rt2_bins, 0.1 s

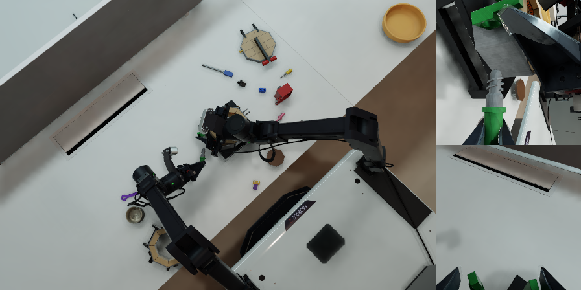R 470 51 123, 75 46 -48, 53 -85 2, 68. L 388 132 95, -10 -92 -37, -36 -31 88, 14. Camera 204 200 1200, 17 -13 -98, -69 -73 -2

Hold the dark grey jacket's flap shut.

0 128 128 128 128 128 129 55 128 128 128 128 128 128 255
